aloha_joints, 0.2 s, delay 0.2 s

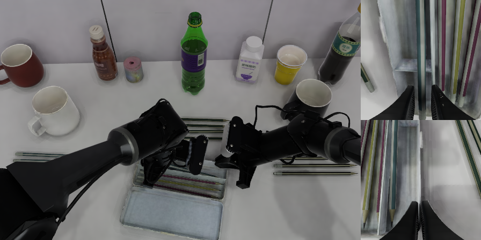R joints 14 110 -58 60 41 -112, 339 -82 29, 12 65 -75, 98 -19 -1, 2. L joints -43 116 -88 18 64 50, 336 64 39, 19 15 -97, -96 24 -15, 15. Camera 5 1 713, 55 1 -84, 0 -100 -1
[-0.751, 2.026, -1.529, 0.318, 1.122, 0.868, 0.15, 0.237, 1.912, -1.021, 1.052, 0.709, -1.947, 0.02]

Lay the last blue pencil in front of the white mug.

[-0.751, 2.026, -1.529, 0.318, 1.122, 0.868, 0.04, 0.237, 1.912, -1.021, 1.052, 0.709, -1.947, 0.00]
